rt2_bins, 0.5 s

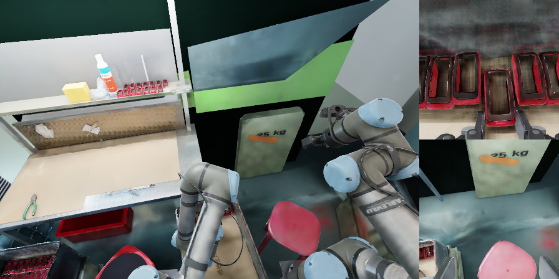R 380 -365 427, 49 -1 -87, -1 -100 1, 88. L 356 77 -219, 49 9 -87, 17 -99 0, 36. Camera -110 67 987, 71 -2 -71, -6 -100 -3

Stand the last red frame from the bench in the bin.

0 128 128 128 128 128 128 0 117 126 127 128 128 132 148
